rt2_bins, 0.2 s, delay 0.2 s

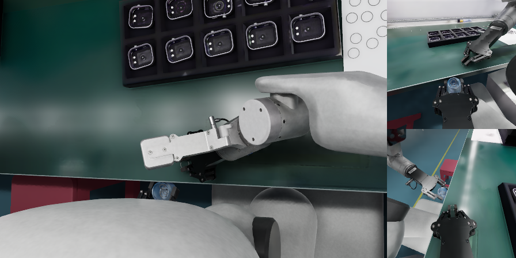R 127 98 14, -25 77 -59, 96 29 -2, 12. L 70 161 -14, 88 -22 -42, -23 -97 3, 42. Camera 144 -204 702, 6 38 -92, -1 -92 -39

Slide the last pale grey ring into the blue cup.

0 127 137 128 129 127 141 210 128 128 128 128 128 128 255
